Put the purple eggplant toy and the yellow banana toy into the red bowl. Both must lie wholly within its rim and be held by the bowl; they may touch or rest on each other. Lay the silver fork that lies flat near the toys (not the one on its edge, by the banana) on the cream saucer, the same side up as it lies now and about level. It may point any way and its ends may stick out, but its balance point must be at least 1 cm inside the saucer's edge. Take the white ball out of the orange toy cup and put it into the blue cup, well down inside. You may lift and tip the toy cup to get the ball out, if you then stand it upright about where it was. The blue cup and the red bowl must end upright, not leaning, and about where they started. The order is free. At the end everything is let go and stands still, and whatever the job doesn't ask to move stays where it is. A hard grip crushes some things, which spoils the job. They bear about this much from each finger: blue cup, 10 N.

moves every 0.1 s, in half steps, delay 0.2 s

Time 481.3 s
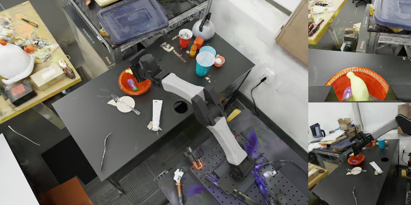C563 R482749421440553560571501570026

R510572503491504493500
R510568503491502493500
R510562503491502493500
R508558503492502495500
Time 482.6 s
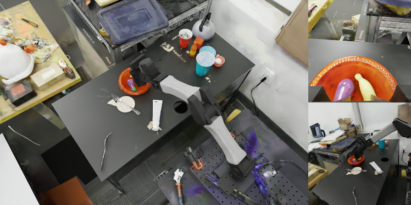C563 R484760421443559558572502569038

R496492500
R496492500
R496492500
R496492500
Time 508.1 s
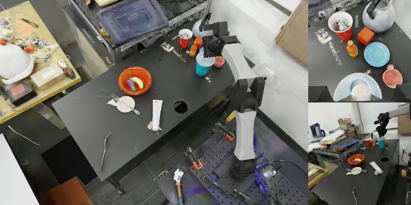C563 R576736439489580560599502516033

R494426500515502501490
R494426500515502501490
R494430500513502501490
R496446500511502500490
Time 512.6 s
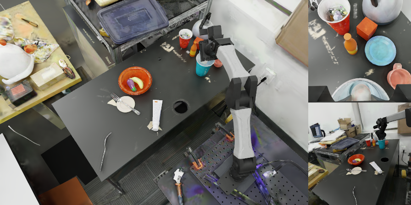C563 R575747441491584554599501514033

R499498498500500500514
R497498499500500500511
R499498498500500500508
hold
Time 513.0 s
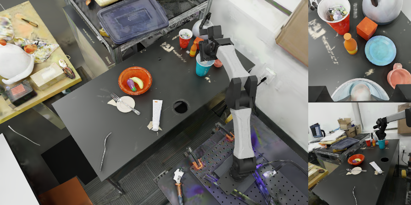C563 R575747441491584554599501514048

hold
hold
hold
hold
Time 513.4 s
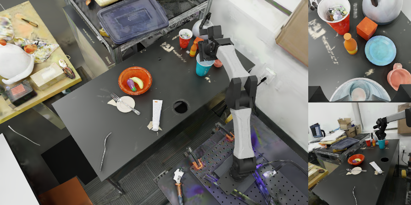C563 R575747441491584554599501514042

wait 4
R500480500503500501500
R500460500507500502500
R500422500514500503500
R500384500523500504500
R501346502529500504500
R500320506536500505500
R499354509532500505500
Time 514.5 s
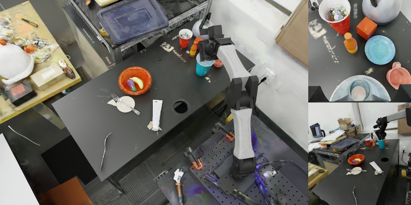C563 R575742440491582556599501514042

R498378507526500505500
R500400506521500505500
R500422506516500502500
R499432503514500503500
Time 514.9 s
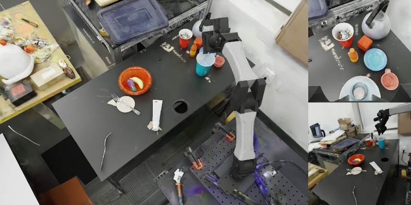C563 R575727441490576564599501514042

R501436502513500501500
R501442502513500501500
R501442502513500501500
R501442502513500501500
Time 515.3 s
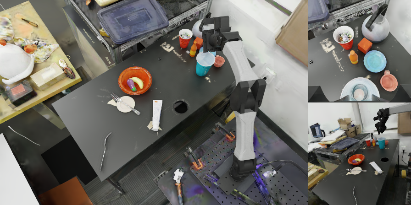C563 R575726441490575565599501514042

R501446502511500502500
R499458503510500503500
R499478503
hold
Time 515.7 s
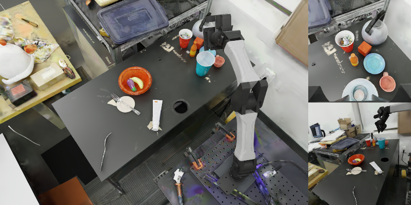C563 R575719441489572569599501514042

R499508503
R499510503
R501510502
R499510503
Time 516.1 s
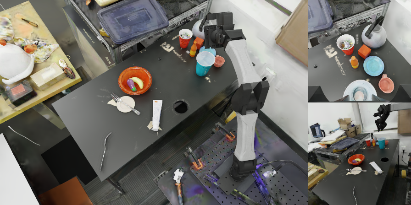C563 R575717441489571570599501514042

R499510503
R501510502
R499508503
R501508502
R501508502
R501508502
R499508503
R499508503
R499508503
R499508503
R499508503
R499508503
R498508501
R498508501
R500508500
R500506500
R500506500
R498506501
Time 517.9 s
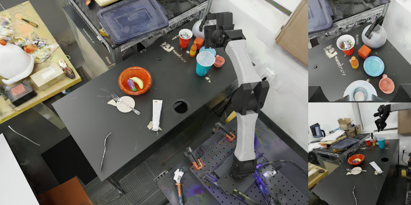C563 R575717441489571570599502514042

R500506500
R500504500
R500504500
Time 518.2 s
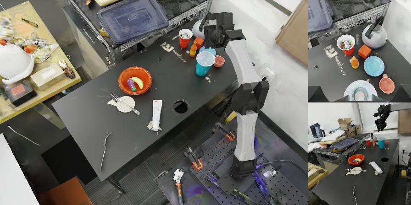C563 R575717441489571570599502514042

done
